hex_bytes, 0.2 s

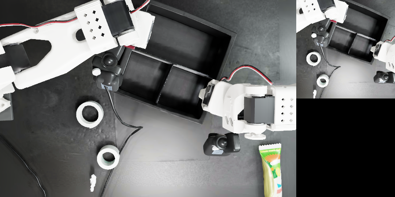R 112 475 -42, -11 99 0, 94 10 -33, 11. L 3 481 61, 10 99 3, -95 8 30, 9. Camera 522, 3 99 -10, 100 -3 0

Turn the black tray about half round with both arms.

85C84B7F5775827654FFF88A7F47F779A84C667FFF
